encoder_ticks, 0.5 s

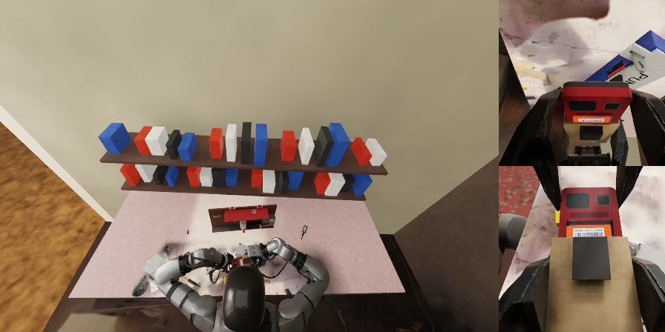R joints -68 -56 53 -19 48 34 53, 218 7 95, -20 73 -66, 97 25 -3, 54. L joints -77 78 -44 -40 87 -73 13, 202 68 94, 13 -49 -86, 96 27 -1, 47. Camera -69 12 1021, 70 1 -72, 4 -100 3
1272,1412,2647,1834,2599,2433,2651,54,1171,2932,1546,1589,3039,1220,2200,47

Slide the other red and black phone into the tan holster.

1258,1450,2655,1821,2610,2471,2609,42,1171,2932,1546,1589,3039,1219,2201,35
